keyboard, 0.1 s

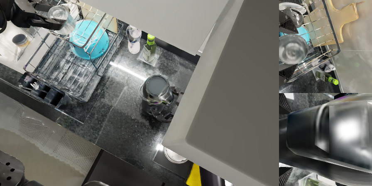R 72 877 204, -69 55 47, 56 -1 83, 103. L -275 619 430, 47 78 41, 63 3 -78, 63. Camera 1012, 0 97 25, 100 0 0

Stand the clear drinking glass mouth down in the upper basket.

R> x40 L> d6 f9 w10 k1 x7
